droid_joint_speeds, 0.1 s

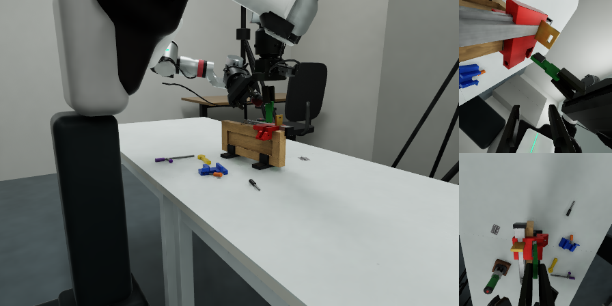R joints -80 -37 49 -97 -64 101 64, 361 -53 230, 4 -17 -98, -99 -16 -1, 7. L joints -54 35 -26 -67 114 84 59, 322 18 226, -13 -91 -40, 50 -41 76, 40. Camera -296 -916 328, 49 83 -25, 86 -51 0

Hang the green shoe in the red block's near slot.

[0.02, 0.02, 0.04, 0.03, 0.04, -0.03, 0.00, 1.00, 0.00, 0.00, 0.00, -0.01, 0.00, 0.00, 0.00, 0.22]
